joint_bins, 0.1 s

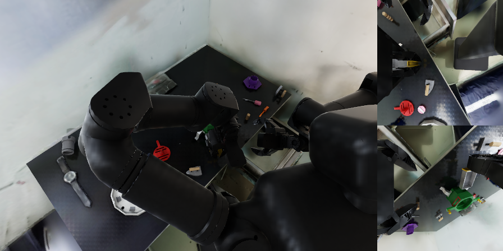R joints 97 -138 -85 -142 -95 64 -59, 348 -30 27, 61 33 -72, 79 -23 57, 94. L joints 43 135 41 -136 2 -12 -59, 284 141 59, 1 0 -100, -1 100 0, 9. Camera -29 326 767, 54 -12 -83, -21 -98 1

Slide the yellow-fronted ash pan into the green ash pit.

128 128 128 128 128 128 128 255 129 130 129 129 128 128 128 0
